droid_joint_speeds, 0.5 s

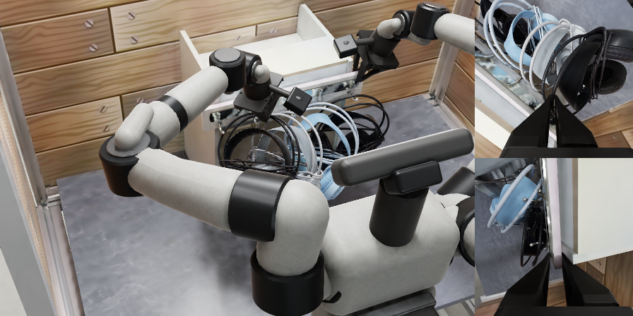R joints 38 136 61 -100 53 12 -62, 541 -269 374, 25 26 -93, 97 -5 24, 19. L joints -74 36 -64 -101 -7 5 -72, 475 -12 376, 13 -23 -97, -65 72 -25, 6. Camera -433 366 1235, 67 -23 -71, -33 -94 0

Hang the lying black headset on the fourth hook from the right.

[0.00, 0.00, 0.00, 0.00, 0.00, 0.00, 0.00, 0.90, 0.03, 0.01, 0.00, 0.03, -0.07, -0.14, 0.03, 1.00]
